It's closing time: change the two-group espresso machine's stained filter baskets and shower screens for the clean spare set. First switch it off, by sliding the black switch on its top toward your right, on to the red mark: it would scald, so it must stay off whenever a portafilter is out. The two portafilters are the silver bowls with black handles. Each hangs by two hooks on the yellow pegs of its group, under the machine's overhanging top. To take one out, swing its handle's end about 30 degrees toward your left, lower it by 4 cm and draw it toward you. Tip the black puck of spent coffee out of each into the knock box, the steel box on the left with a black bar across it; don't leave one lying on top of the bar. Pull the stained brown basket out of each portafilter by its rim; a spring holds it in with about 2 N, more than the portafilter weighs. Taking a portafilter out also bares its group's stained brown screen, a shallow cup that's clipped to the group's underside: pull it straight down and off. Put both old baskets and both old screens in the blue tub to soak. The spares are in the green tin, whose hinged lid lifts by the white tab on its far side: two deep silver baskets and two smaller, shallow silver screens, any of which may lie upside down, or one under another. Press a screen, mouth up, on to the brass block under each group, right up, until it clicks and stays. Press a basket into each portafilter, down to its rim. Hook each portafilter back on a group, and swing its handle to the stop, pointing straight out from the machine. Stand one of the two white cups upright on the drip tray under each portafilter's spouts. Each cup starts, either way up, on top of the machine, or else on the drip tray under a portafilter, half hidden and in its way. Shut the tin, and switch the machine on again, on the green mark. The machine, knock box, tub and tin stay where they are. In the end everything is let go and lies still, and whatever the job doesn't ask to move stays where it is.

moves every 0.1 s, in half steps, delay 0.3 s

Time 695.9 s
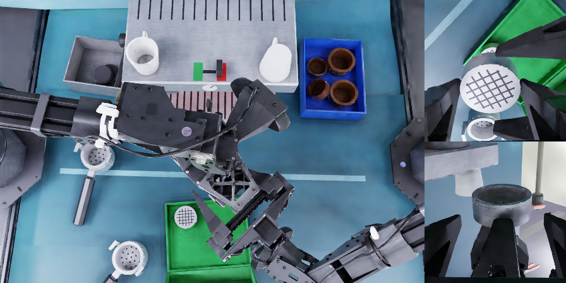C575 R498646281431513572428500431063 L498649280500600500571500430045

R498514498
R498510498
R498510500
R500506502
R500504500
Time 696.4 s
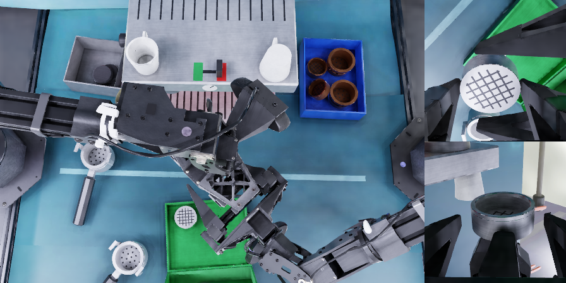C575 R496647282431513572428500431063 L498649280500600500571500430044

R500500500500500500460
R500500502500500500460
R500500500500498500460
R500500500500498500460
R500502500500498500460
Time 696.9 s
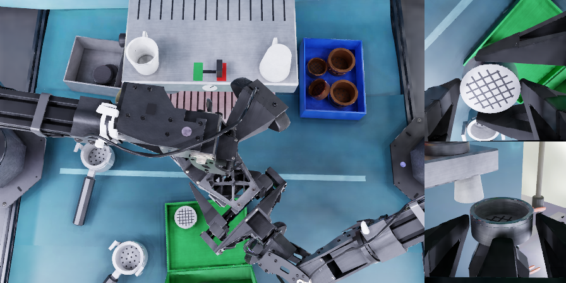C575 R496648282431513572428500431046 L498649280499600500571500430045

R500500500500500500460
L502500500500500500514
L502500500500502500512
L502500500500500500510
hold
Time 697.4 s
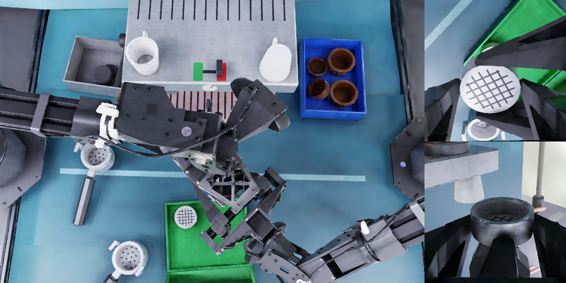C575 R496648282431513572428500431043 L498649280499600500571500430045

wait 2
L500482500
L500468500
L500462502
L498476502
L498482502
